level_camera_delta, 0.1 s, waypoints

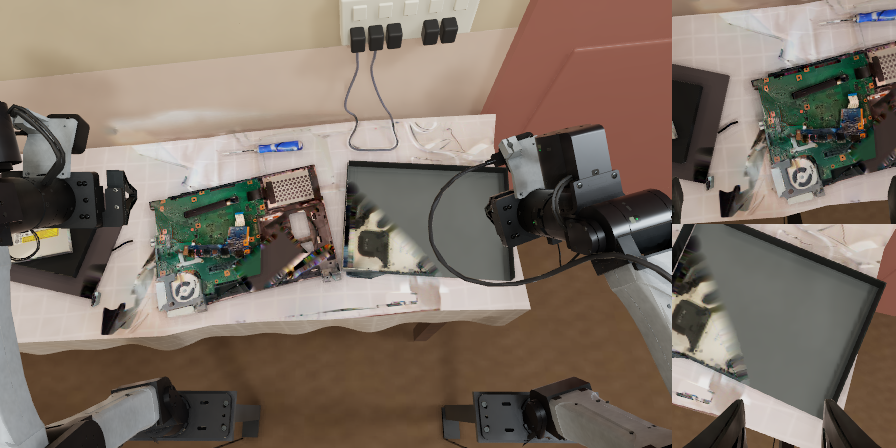R 225 652 272, -18 88 45, 94 2 35, 38. L -339 578 265, 2 88 47, 100 -2 -1, 98. Camera 889, -3 93 36, 100 3 0

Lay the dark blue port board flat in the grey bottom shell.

R447523509504486502499
